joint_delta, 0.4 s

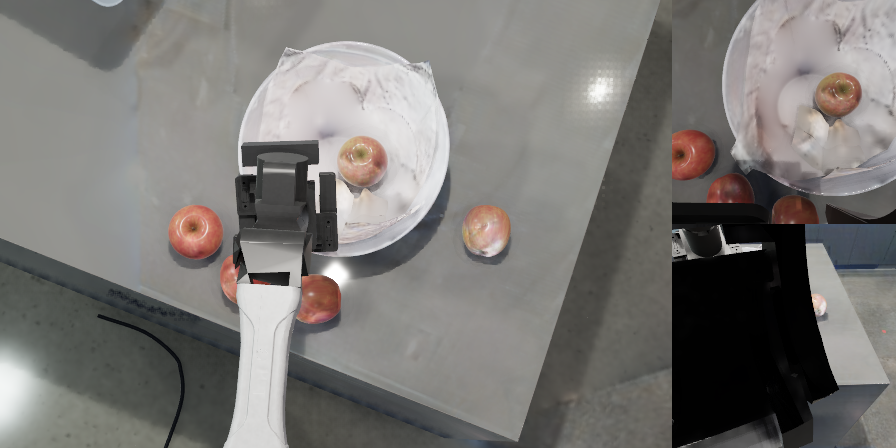R joints 17 104 105 -61 0 -5, 397 115 197, 48 15 -87, 36 -93 4, 74. Camera 169 -31 1301, 23 8 -97, 35 -94 0

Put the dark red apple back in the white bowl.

R559427354531505473499
